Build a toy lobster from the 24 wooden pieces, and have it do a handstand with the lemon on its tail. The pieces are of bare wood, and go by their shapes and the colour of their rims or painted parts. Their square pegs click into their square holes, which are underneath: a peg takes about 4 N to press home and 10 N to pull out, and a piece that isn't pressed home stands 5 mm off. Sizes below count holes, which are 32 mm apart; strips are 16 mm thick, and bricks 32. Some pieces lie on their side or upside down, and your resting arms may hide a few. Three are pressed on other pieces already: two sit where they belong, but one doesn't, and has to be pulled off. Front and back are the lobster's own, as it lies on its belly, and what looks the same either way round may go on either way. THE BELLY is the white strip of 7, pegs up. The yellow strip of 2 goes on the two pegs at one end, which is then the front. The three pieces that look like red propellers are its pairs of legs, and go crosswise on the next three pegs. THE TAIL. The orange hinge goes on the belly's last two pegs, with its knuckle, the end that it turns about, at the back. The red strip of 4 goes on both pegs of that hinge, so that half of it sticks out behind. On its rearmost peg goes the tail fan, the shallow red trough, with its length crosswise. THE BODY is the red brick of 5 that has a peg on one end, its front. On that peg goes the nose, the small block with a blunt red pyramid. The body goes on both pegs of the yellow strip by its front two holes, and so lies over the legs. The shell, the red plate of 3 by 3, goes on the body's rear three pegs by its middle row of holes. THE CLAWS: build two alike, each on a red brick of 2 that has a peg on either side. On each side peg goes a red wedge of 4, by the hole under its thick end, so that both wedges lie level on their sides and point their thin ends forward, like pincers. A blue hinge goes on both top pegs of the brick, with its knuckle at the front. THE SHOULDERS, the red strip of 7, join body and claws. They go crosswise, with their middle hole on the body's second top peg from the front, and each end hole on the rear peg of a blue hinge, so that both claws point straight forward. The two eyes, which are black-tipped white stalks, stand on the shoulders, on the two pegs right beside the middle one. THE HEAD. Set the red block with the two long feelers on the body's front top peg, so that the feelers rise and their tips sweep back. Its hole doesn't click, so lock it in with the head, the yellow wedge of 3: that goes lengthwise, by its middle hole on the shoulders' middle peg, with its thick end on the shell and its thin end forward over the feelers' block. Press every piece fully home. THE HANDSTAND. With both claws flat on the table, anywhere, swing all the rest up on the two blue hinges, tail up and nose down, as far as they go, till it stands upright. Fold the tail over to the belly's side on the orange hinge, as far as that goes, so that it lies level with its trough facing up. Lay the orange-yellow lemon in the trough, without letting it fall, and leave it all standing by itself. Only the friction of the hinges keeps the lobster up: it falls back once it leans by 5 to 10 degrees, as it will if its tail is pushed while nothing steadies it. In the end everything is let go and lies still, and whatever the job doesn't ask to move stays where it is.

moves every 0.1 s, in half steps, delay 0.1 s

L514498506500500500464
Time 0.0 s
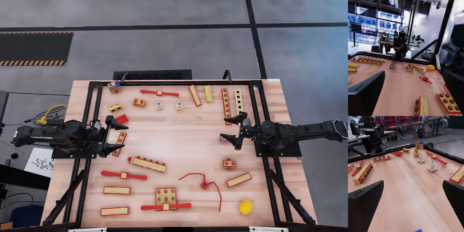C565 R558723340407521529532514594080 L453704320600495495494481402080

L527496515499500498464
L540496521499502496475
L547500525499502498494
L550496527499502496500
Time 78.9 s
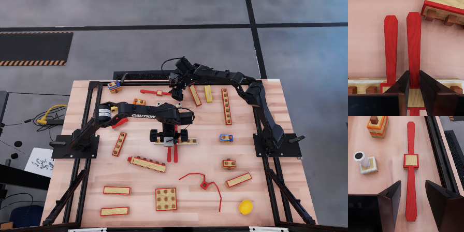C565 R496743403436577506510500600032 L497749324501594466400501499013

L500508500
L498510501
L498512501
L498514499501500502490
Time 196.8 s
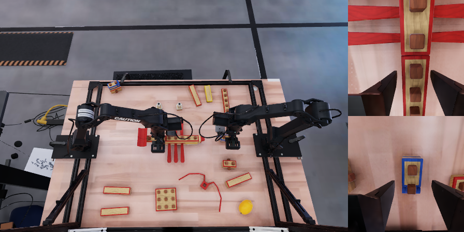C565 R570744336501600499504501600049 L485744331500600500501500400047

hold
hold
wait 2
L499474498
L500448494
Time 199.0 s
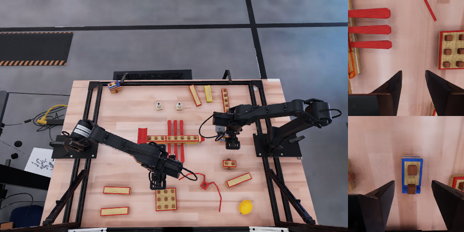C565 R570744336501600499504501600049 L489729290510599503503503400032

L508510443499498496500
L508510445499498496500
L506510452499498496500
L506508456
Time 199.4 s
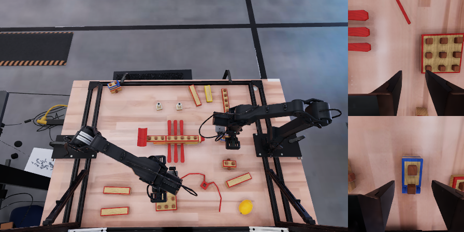C565 R570744336501600499504501600049 L490731279513599503504502400032

L506508465499500496500
L504508472
L504506474
L504506474499498498500
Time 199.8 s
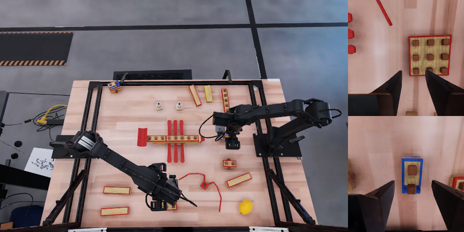C565 R570744336501600499504501600049 L491733272515599502504501400032

L505506475
L503506476499500498500
L503508476497500497500
L503512476
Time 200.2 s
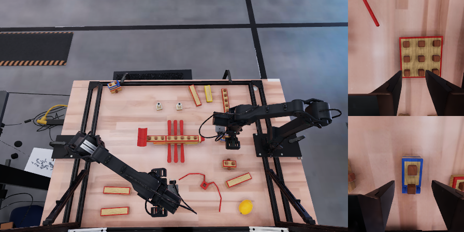C565 R570744336501600499504501600049 L491734267516599502505501400032

L502508487
L503510489
L503512489
L503514489
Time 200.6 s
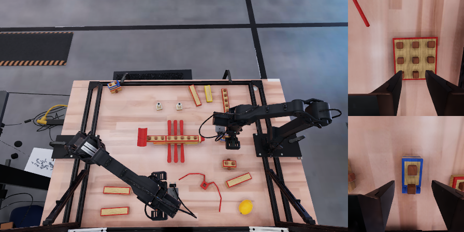C565 R570744336501600499504501600049 L492736264517599501505500400032

L503506495
L501506498
L501508498
L501512498
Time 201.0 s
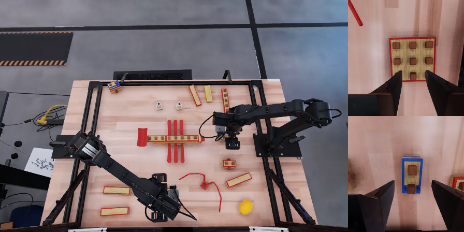C565 R570744336501600499504501600049 L492738263517599501505500400032

L503510497
L501512498
L499508498
L500504500
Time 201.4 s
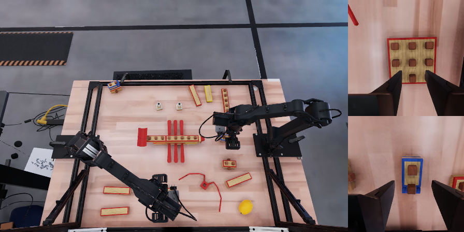C565 R570744336501600499504501600049 L492740262517599501505500400032

hold
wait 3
L502512499499498498500
L504520499
L504526501
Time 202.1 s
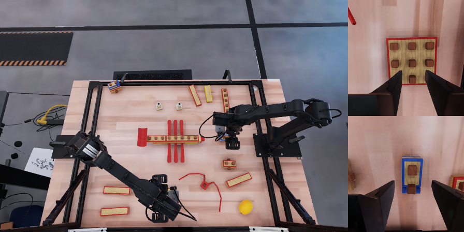C565 R570744336501600499504501600049 L492741262517599501506500400032

L504524499
L504526499
L506524498
L504516501
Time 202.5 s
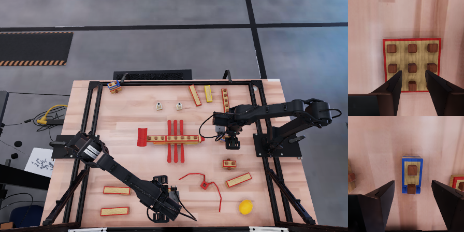C565 R570744336501600499504501600049 L493746262518598501506500400032

L502512501
L502512501
L502514501
L501512502
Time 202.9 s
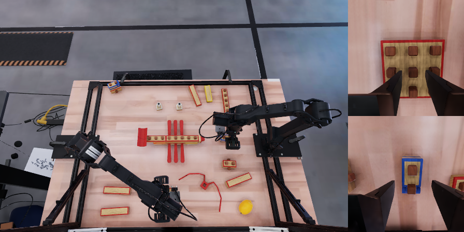C565 R570744336501600499504501600049 L494749262518598501506500400032

L502510499
L502510499
L502510501
L501508502
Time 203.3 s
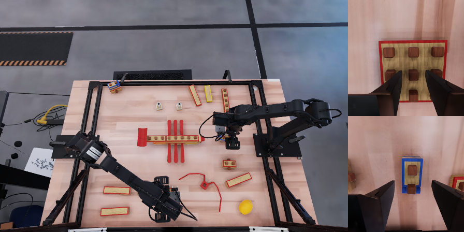C565 R570744336501600499504501600049 L494751262518598501506500400032

L498504501
hold
L500500500500500500468
L500500500500500500468
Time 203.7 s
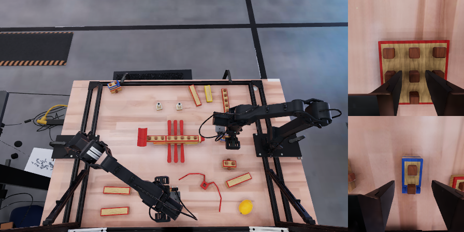C565 R570744336501600499504501600049 L494752262517598501506500400026

L500500500500500500481
L500500500500500500488
L500500500500500500488
L500500500500500500488
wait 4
L499474502
L497448505
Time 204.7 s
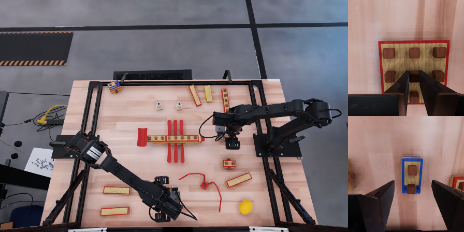C565 R570744336501600499504501600049 L494751262517598501506500400013

L493440525
L485450546
L483470555
L483484555
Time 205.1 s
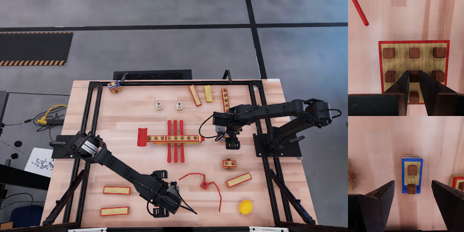C565 R570744336501600499504501600049 L492741268517598501506500400013

L485488555
L485488555500502500490
L486488557
L486488557
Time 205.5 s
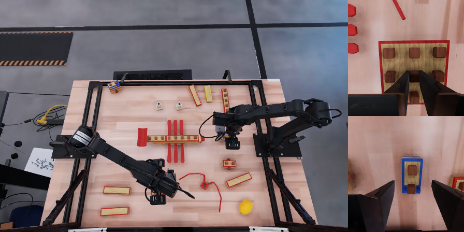C565 R570744336501600499504501600049 L489738279517599501506500400013

L490488557
L492488555502502499490
L494488556
L497486557
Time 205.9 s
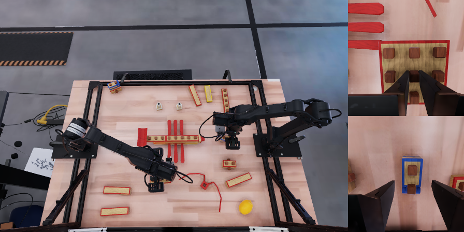C565 R570744336501600499504501600049 L488736290517599501505500400013

L502486560
L505486557
L511486555500502500490
L515486556
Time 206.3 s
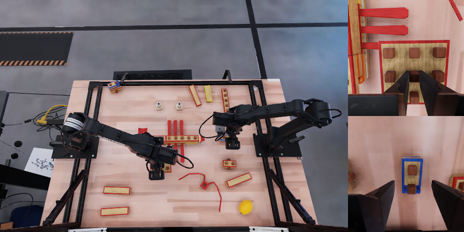C565 R570744336501600499504501600049 L488733302517599501505501400013

L521484554
L523486554
L526486551500502500490
L527484548
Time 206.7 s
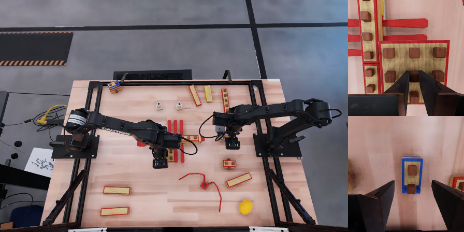C565 R570744336501600499504501600049 L492730313517599501504500400013

L525486542
L524488537
L519492530
L516492524
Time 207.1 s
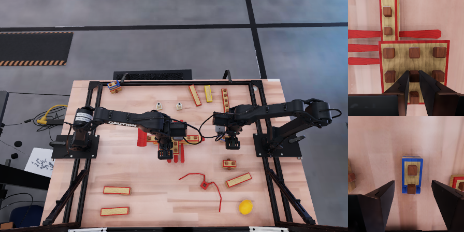C565 R570744336501600499504501600049 L497728321517599501503500400013

L513494521502502499490
L515494521
L515494523
L515494523
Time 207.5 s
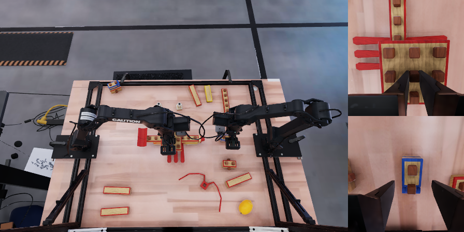C565 R570744336501600499504501600049 L500727325517598501502500400013

L515496523
L515498521
L510500512
L507506508
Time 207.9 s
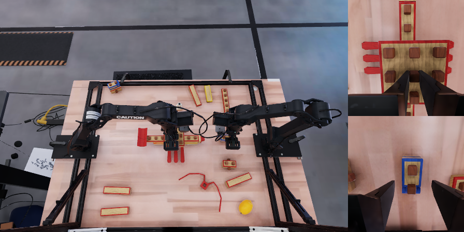C565 R570744336501600499504501600049 L503726329517599501502501400013

L507510508
L509510510
L506504506
L503506503
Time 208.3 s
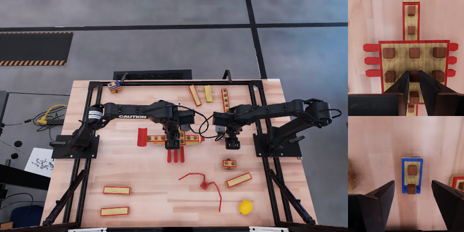C565 R570744336501600499504501600049 L504728331517599501502501400013

L501508502
L500510500
L501510502
L501510502
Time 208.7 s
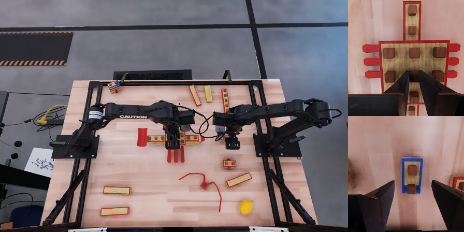C565 R570744336501600499504501600049 L505729331517599501502501400013

L502506501
hold
hold
hold
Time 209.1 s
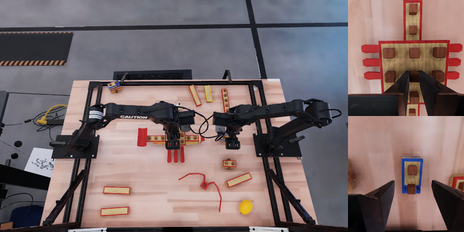C565 R570744336501600499504501600049 L505731331517599501502501400013

hold
L502504499
L502510499
L502510501
L500508500
L498506501
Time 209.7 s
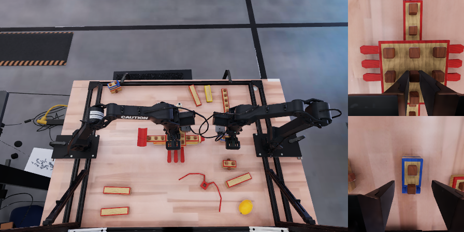C565 R570744336501600499504501600049 L505732331517599501502501400013

L500506500
L500506500
L500508500
L498512501
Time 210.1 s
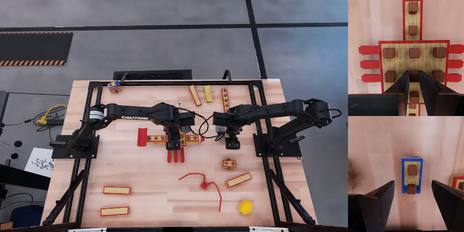C565 R570744336501600499504501600049 L505733331517599501502501400013

L499512502
L498514501498502501490
L498516501499502502490
L496516501
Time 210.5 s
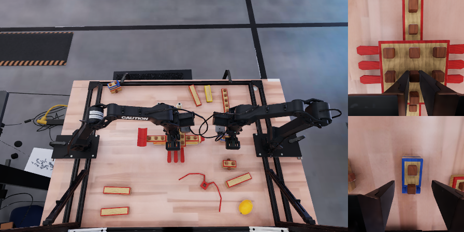C565 R570744336501600499504501600049 L505735331518598500501500400013

L494518502499500504490
L494520500500500506490
L494520500500500506490
L494522500500500506490
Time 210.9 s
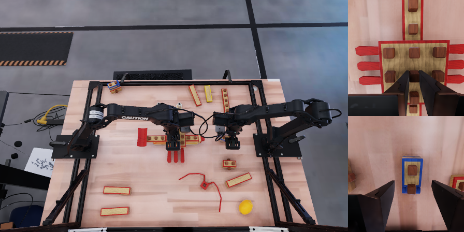C565 R570744336501600499504501600049 L505736331517598500501499400013

L492524500500498506490
L494520500
L494520500
L494518500
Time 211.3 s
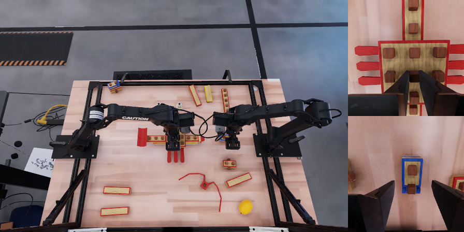C565 R570744336501600499504501600049 L505736331517598500501500400013

L492518500
L500500500500500500490
hold
L500504500
L500504500
L498506501
L498506501
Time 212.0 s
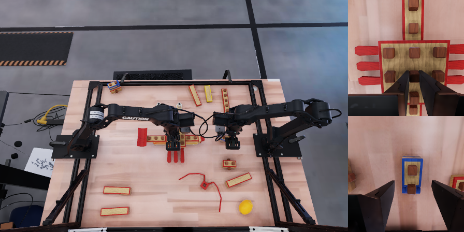C565 R570744336501600499504501600049 L505736331517599500501500400013

L498506499
L498502499500500500519
L496502501500500500519
L498502501500500500516
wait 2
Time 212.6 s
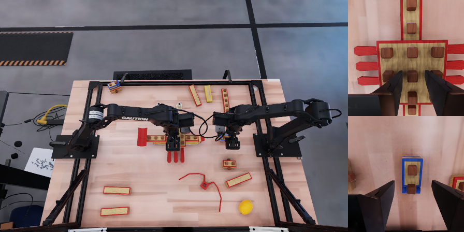C565 R570744336501600499504501600049 L505736331518598500501500400030

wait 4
L494476500
L487452500
L489424499499500498519
L491410499499500498519
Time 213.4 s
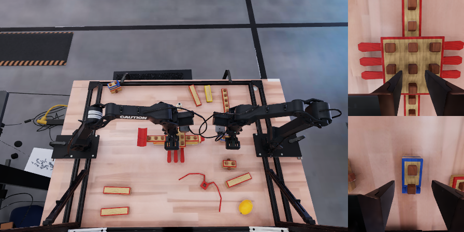C565 R570744336501600499504501600049 L503730331517599500501500400034

L498440499499502498511
L498478501
hold
hold
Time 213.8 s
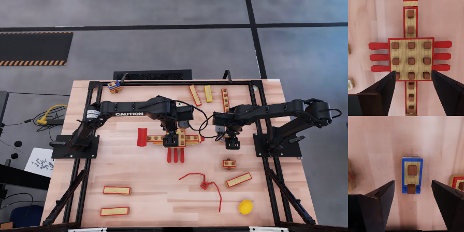C565 R570744336501600499504501600049 L503721331517598500501500400049

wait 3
L498502486
L488510447497500503500
L470522396496502507500
L448532357495502510500
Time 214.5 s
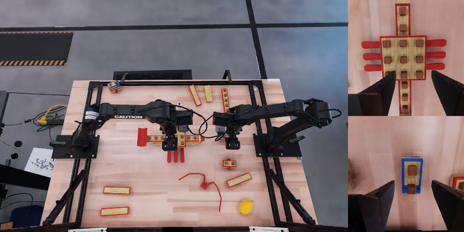C565 R570744336501600499504501600049 L501722324516599499500499400049

L420542334495504512500
L392548332498504513500
L369550343500504515500
L357550366502504514500
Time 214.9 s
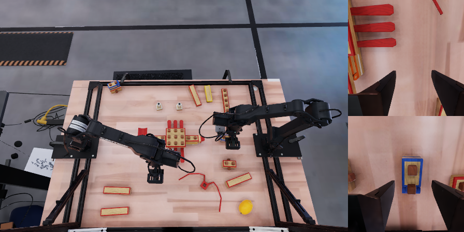C565 R570744336501600499504501600049 L483731292508600496497497400049

L357546395503502511500
L370542424505502509500
L398532454504502505500
L439520477
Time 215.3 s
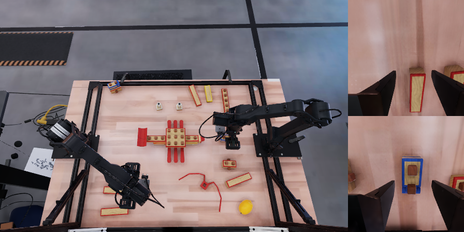C565 R570744336501600499504501600049 L456739272500600499496499400049

L477508492
L496500499
hold
hold
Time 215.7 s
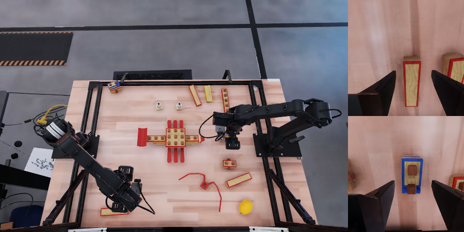C565 R570744336501600499504501600049 L451741271500600500495500400049

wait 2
R500510500
R498518501
R498520501
R498518501
R498516501
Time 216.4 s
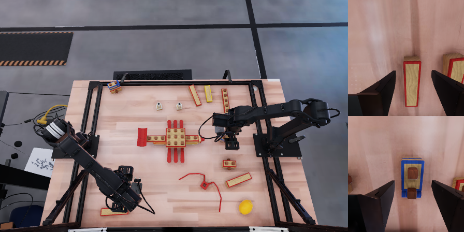C565 R570747336501600499504501600049 L451741271500600500495500400049

R498514499499500502500
R498512499
R498512501
R498510501
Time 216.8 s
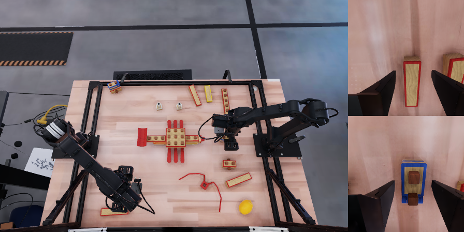C565 R569750336499600499504501600049 L451741271500600500495500400049

R500510500
R500510500
R500512500
R500510500
